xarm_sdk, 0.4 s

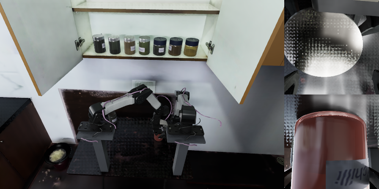R 290 -142 61, -8 82 -56, -100 -10 0, 78. L 271 -106 125, -2 5 -100, -98 -18 1, 89. Camera -650 -41 1141, 81 4 -58, 5 -100 0
right.set_servo_cartesian([290.3, -141.7, 61.1, 179.7, 55.8, -84.7])
right.set_gripper_position(736)
left.set_servo_cartesian([271.1, -106.0, 124.6, 179.2, 2.8, -79.7])
left.set_gripper_position(845)

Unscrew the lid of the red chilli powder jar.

right.set_servo_cartesian([286.8, -143.0, 58.6, 179.3, 54.8, -84.4])
right.set_gripper_position(850)
left.set_servo_cartesian([280.3, -121.2, 140.1, 180.7, -0.2, -80.1])
left.set_gripper_position(850)
